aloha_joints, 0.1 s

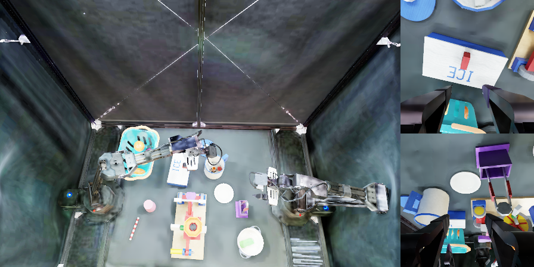R joints -11 -52 51 2 57 -4, 29 -251 196, 7 54 -84, -99 12 -1, 48. L joints 20 27 -26 3 99 12, 164 57 164, 0 18 -98, -99 -12 -3, 39. Camera -229 5 1247, 44 -1 -90, 2 -100 2
[0.358, 0.473, -0.450, 0.055, 1.724, 0.210, 0.64, -0.184, -0.906, 0.883, 0.039, 0.998, -0.071, 0.79]

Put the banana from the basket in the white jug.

[0.378, 0.428, -0.409, 0.099, 1.715, 0.096, 0.66, -0.400, -0.788, 0.810, 0.138, 0.996, -0.213, 0.80]
